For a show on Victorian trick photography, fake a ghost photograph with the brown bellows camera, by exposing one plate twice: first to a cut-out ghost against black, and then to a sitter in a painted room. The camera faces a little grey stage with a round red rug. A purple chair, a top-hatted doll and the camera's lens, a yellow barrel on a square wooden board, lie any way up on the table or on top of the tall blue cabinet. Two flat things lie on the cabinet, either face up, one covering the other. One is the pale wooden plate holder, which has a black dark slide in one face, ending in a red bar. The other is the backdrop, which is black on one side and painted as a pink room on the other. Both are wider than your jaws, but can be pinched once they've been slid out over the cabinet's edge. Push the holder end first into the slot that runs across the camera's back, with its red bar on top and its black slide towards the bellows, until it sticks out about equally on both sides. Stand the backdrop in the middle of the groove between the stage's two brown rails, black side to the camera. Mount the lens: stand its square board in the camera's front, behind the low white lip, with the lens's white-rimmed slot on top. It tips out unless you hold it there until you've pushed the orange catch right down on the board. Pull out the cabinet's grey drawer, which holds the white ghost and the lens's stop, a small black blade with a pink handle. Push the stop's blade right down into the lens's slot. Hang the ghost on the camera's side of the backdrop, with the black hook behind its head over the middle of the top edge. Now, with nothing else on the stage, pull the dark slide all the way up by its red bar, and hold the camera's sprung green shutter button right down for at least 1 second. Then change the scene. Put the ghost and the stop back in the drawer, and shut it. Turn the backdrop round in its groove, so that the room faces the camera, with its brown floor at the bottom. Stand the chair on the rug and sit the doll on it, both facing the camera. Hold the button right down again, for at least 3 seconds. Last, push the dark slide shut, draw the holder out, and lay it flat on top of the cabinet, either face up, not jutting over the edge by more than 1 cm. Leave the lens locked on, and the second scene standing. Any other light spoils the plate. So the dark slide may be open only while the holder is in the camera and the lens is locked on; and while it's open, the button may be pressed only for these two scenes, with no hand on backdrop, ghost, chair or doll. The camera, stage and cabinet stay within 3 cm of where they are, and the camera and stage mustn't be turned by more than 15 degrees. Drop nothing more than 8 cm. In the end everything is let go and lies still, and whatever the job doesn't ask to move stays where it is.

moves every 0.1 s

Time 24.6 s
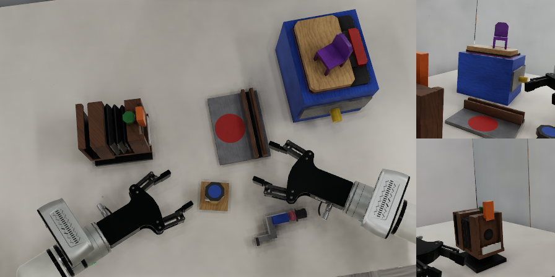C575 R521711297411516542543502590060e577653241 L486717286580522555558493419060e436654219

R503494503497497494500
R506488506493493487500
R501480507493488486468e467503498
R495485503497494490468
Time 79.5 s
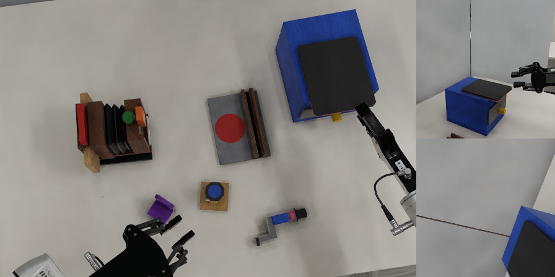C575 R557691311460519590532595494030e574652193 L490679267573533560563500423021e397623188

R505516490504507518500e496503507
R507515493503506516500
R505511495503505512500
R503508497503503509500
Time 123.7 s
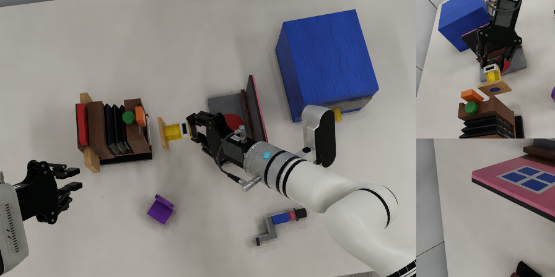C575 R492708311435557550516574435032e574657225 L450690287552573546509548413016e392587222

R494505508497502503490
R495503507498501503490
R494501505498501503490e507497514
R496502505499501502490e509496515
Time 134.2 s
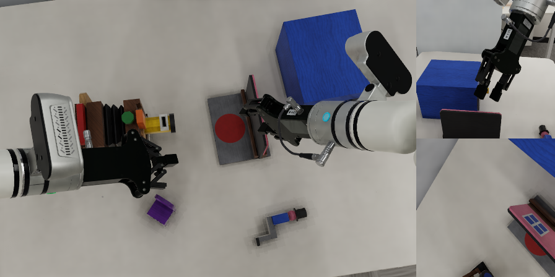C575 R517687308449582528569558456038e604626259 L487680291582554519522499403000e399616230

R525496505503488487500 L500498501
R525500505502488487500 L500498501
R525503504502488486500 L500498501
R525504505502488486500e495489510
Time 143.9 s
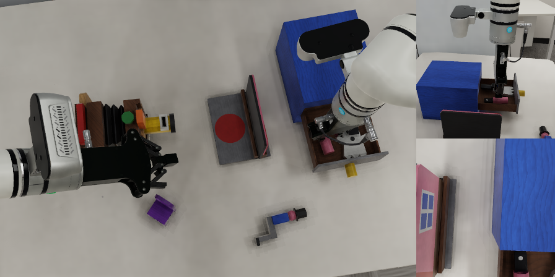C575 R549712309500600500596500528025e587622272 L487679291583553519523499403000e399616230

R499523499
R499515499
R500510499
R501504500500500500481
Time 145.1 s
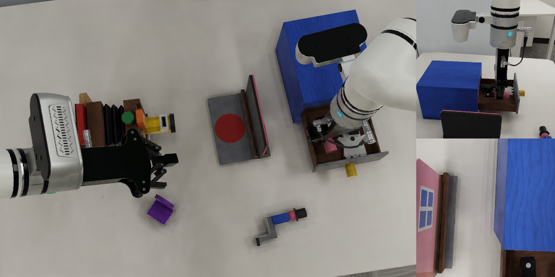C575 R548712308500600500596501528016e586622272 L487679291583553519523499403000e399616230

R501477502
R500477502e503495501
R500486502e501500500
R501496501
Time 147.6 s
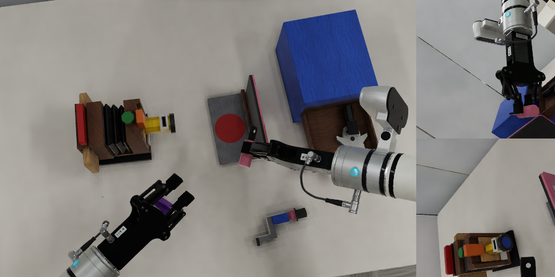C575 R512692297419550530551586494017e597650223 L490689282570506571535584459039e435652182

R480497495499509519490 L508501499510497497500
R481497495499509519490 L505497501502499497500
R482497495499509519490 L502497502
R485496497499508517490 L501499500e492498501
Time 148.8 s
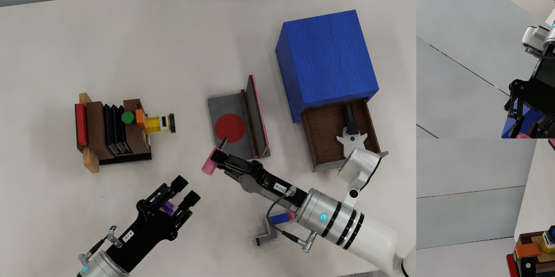C575 R500690294413504550500600490017e579656210 L491689282569500573538585464039e435653184

R496498499499503508490
R496497500500501504490
R499498501
Re504500502
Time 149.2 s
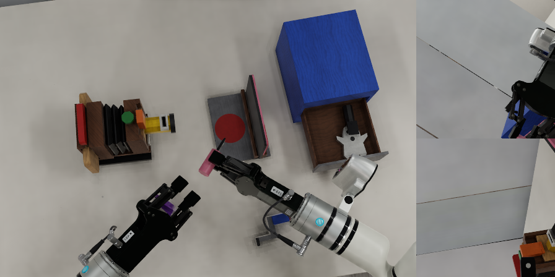C575 R499690294414500552494599490017e577657210 L491688282569500573538585464039e435653184

Re505499502
hold
hold
hold
hold
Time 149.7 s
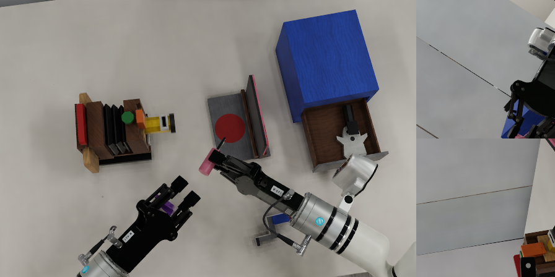C575 R499690294414500552494599490017e578657210 L491689282569500573538585464039e435653184

L506500506
L510501511
L512499512
L509499509
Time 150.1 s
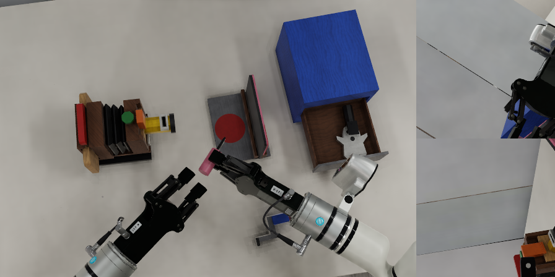C575 R499689294414500552494599490017e578656211 L494689286569501573537585464039e436654186

L508499507
L507499506
L507499505e495500508
L506499505e494500508
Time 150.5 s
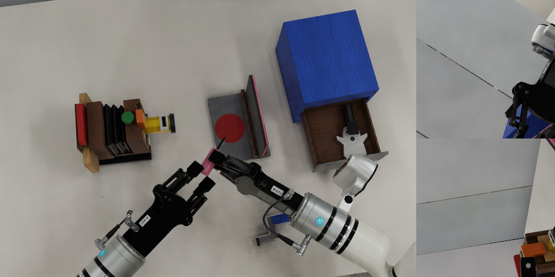C575 R499689294414500552494599490017e578656211 L497689288569500573537585464039e436654188

L503500506
L503500505
L504499504
L503499502500500499467
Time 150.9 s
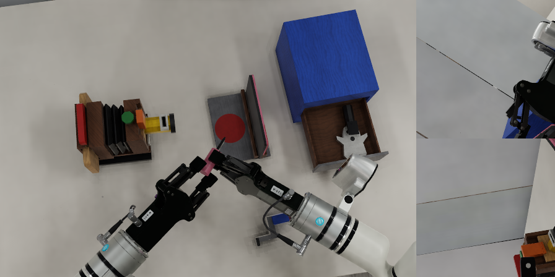C575 R499689294414500552494599490017e578656211 L498689289569501573537585464033e435654190

L501499501500500499467
L500499501501500499478
L501499500501500500489
L501499500500500500489
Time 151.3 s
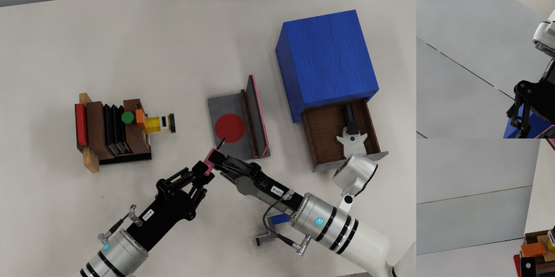C575 R499690294414500552494599490017e578656211 L498689290569500573538585464017e436655190

L500499500500500500489
hold
hold
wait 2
R500500500500500500514
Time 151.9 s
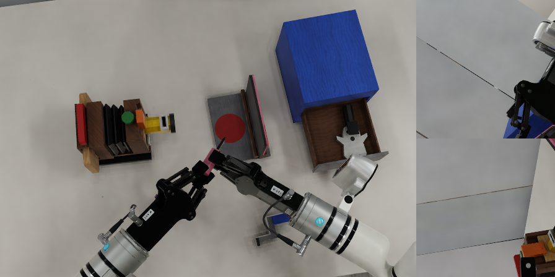C575 R499690294414500552494599490017e578656211 L498689290569500573538585464017e436655190

R500500500500500500508
R500500500500500500505
hold
hold
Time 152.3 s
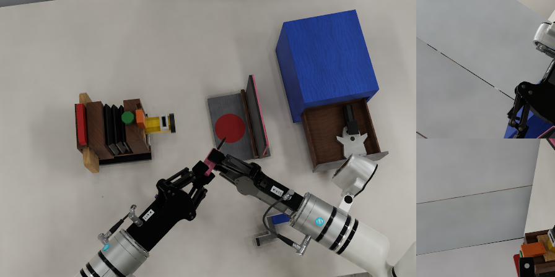C575 R499690294414500551494599490024e578656210 L498689290569500572538585464017e435655190

hold
R511500493
R521500487
R517502491 L491497505493497501490
R507501497 L482494509485494503490
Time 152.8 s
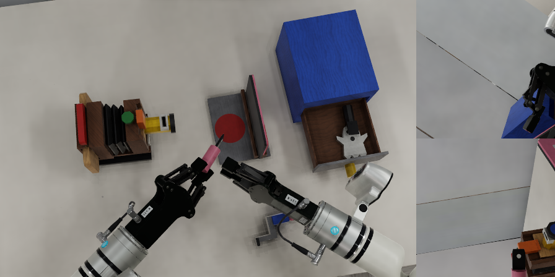C575 R504690291414500551494599490024e581656208 L497687291567505574539582459017e432653189

Re511498503 L477496508482493505490
Re513498504 L478500507482493506490
R502502501 L482500507483493507490
L485499507483494507490
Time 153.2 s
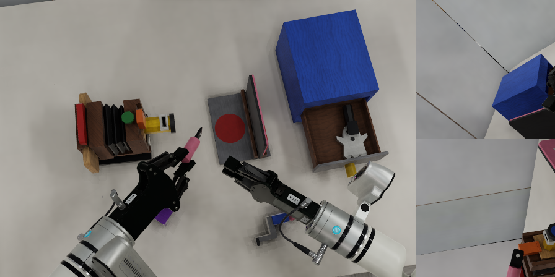C575 R505690291414500552494599490024e584655209 L490686294559529576540571442017e416644190

R498500498 L487500507483494506490
L488499509483494507490
Re511498505 L492500509483494506490
Re512497505 L493499510484495506490e487468562
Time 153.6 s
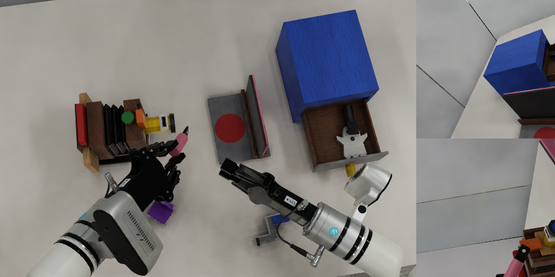C575 R504689290414500551494599490024e585655209 L487686297549552570542556429017e402631212

R503501502 L495500509483495505490
L497500509482494505490
L499500509483494506490
L500500510483495505490
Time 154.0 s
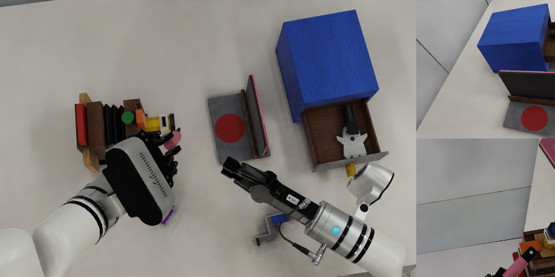C575 R505689291414500551494599490024e586654210 L485688300539572558546539420017e404618235

L500500512483494505490
Re509498505 L498500514483494505490
Re509498505 L500501514483494505490
R502501501 L499502516483493505490
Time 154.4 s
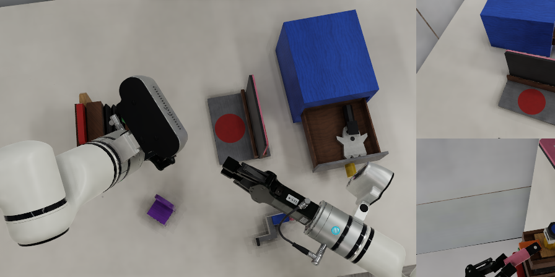C575 R505689291414500552494599490024e588654211 L483689305528587541552522417017e413604251

L500503515484494505490
L502503513485494503490
L502503508489495502490
L503503506492497501490
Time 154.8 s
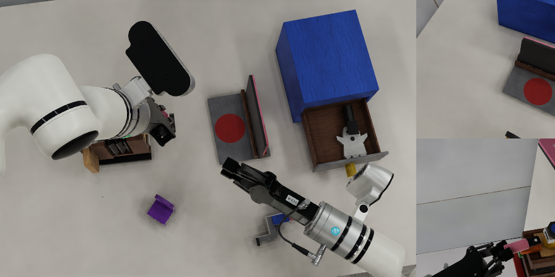C575 R505689290414500552494599490024e588654211 L482691311521594526557510419017e423599258

Re507498505 L502504505493498502490
Re507498505 L501503505494498501490
R502500502 L503502503495499501490
L501502504495498501490
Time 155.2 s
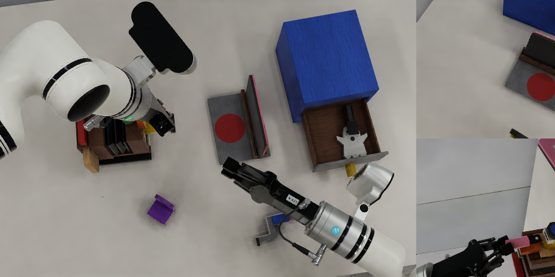C575 R505690291414500551494599490024e590653212 L481692313518596520559505420017e429600261

L502502504495498501490
L502502504495498501490
L503502501497499500490
L504501499
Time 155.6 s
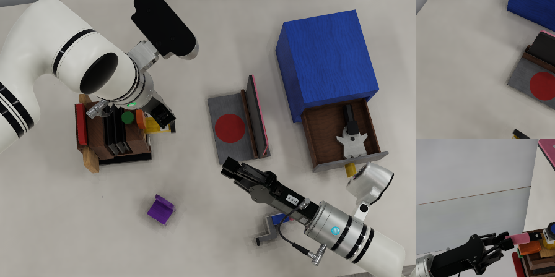C575 R505690291414500552494599490024e590653212 L481692315516598515561502421017e433600263

L502501499
L502501499
L502501499
hold
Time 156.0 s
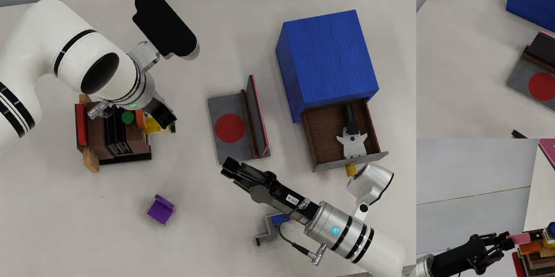C575 R505689291414500552494599490024e590653212 L481692314516597515561502421017e433601263

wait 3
L500499499
hold
L499501500
L499504501
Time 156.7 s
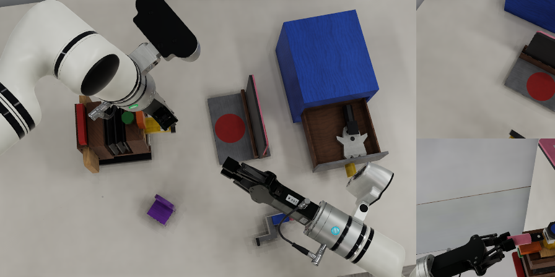C575 R505689291414500552494599490024e590653212 L481693314517597515561502421017e433601263

L499506500
L500506499
L499507499
L499507499
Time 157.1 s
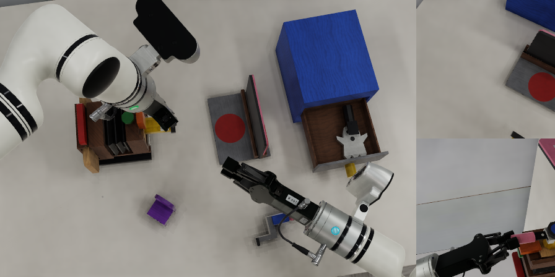C575 R505689291414500552494599490024e590653212 L481695314517597515561502421017e433602263

L499505499
L500502499
hold
hold
L500504500
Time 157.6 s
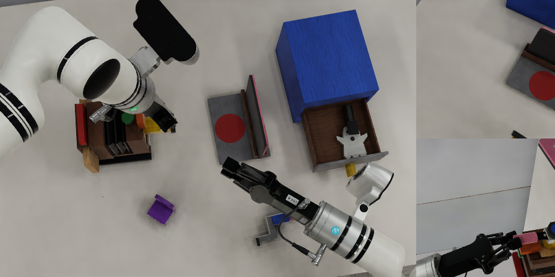C575 R505689291414500552494599490024e590653212 L481695314517597515561502421017e434603263

L500508500499501501490
L500511500499501502490
L501510500
L501507500499501501490
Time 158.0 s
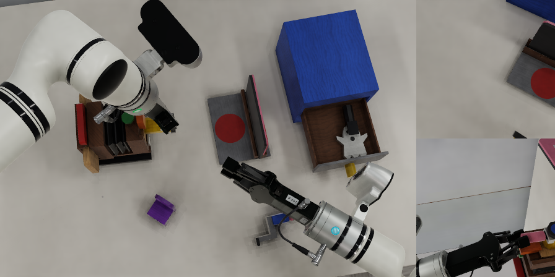C575 R505689291414500552494599490024e590653212 L481699314515598514560502420017e436605263

L500505500
L501502499499500501514
L500501499500500501507
L500500499
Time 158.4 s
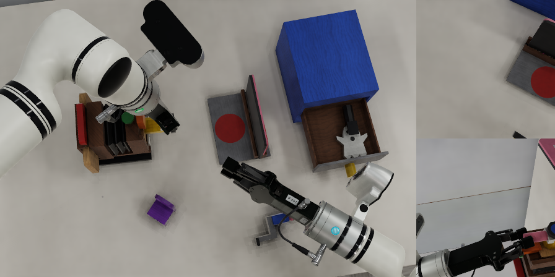C575 R505689291414500552494599490024e590653212 L481700314515598513560502420025e437605263

hold
L498500501
hold
hold
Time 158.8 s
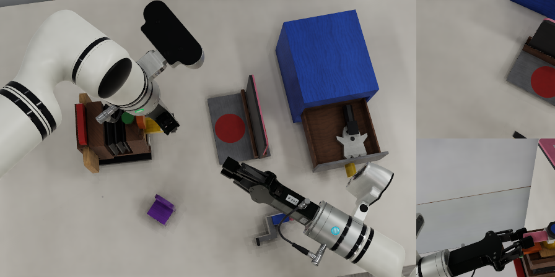C575 R505689291414500552494599490024e591653211 L481700314514598513560502420024e437605263

R511503504502505494500 L498488498
R522505508504509487500 L496475497
R528508508504510483510e517488476 L498472492503503493500
R528508508504509483510e515488479 L501477486507505487500
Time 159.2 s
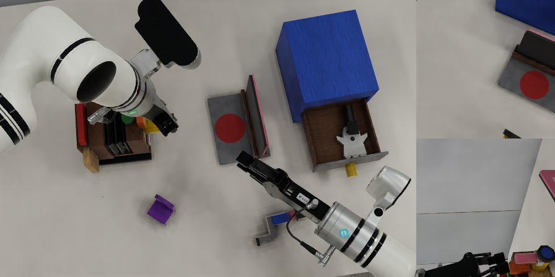C575 R512691294421511561511599496029e594650205 L482692311521597515557500418024e429602261

R529508509503508483507 L497484480507505485500
R528508509503507481500 L498485481507505485500
R526507508503504480500 L500487480507504484500
R526507507503503480500 L501490478507505484500
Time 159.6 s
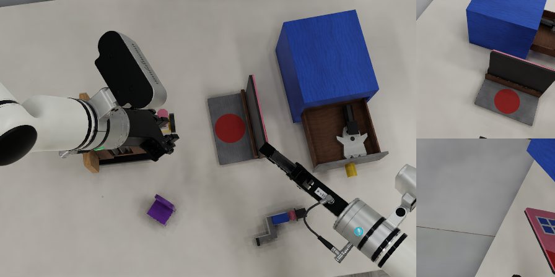C575 R522693298432527568536593499033e601645201 L484686302544587522548498412024e410604248

R526507508502501480500 L501493476507505485500
R524507507501500480500 L503494475506504485500
R525506508500498479500 L504494474506504484500
R524505508499497479500 L504495474506504484500e483531452
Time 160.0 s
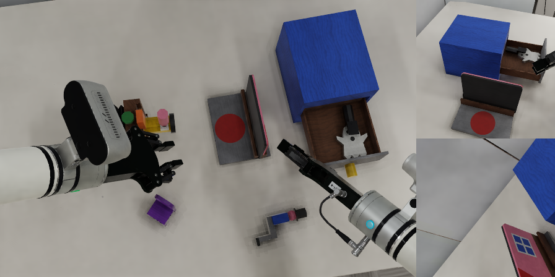C575 R530696300441545567560580499033e613637211 L486683292563573526539499408024e399613232

R526503511499496479500 L504496473505504484500
R525503511498496479500 L507496472505504483500
R525503511497495480500 L507494472505504483500
R523501511497494481500 L507493473504504483500
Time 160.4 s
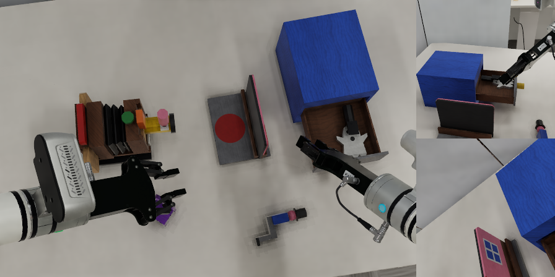C575 R539699302452563560580560501033e622621235 L488680281579555526531502405024e398625215

R523501512496494481500 L505495484501502489500
R521500511495494482500 L503498495499500495500
R520499512494494482500 L501498502
R519499511494494483500
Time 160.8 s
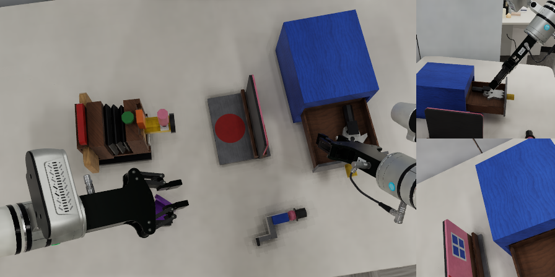C575 R548701304465580550592538504033e618604255 L489680279583549525529500404024e399629210

R517498513494494483500e478465533
R518500512493495484500e476469528
R509499507495499492500
R507498507496498492500
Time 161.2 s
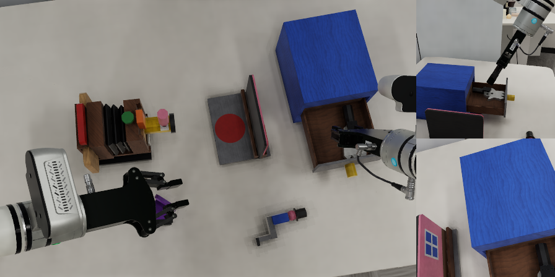C575 R554702307479589541598520507033e610593266 L489679279583549526530500404024e399629210

R509501504494497490500
R507498508495498491500e487493510
R502498506497499496500e500506500
R505504499496501497500
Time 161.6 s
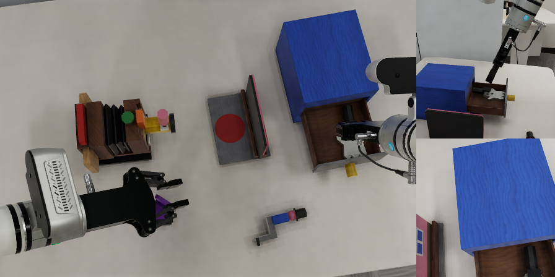C575 R557701309487593534599510510033e606589269 L489679279583549526530500404024e399629210

R507504499496500495500
R504501502496499495500
R504500503496499495500e497508503
R504500503497499495500e500513501
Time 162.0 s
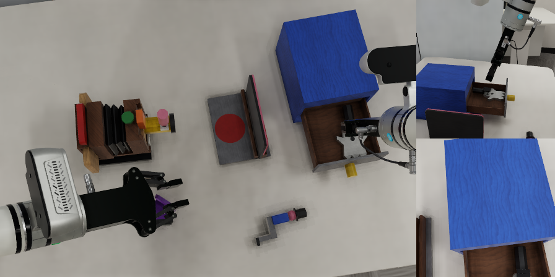C575 R560701310494595530599502512033e603590271 L489679279583549526530500404024e399629210

R506504498496500495500
R503503498498500497500
R498500501e501505500
Re503505498
